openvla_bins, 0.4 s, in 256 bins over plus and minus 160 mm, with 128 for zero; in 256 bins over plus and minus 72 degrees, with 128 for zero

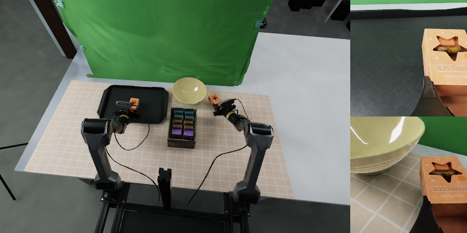R 267 -77 1156, -39 -54 75, 91 -33 23, 45. L -259 -42 1116, 11 -45 89, 99 14 -5, 45. Camera 982, 2 -54 -84

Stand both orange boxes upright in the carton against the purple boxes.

127 134 88 124 159 107 106 144 136 106 123 113 169 105
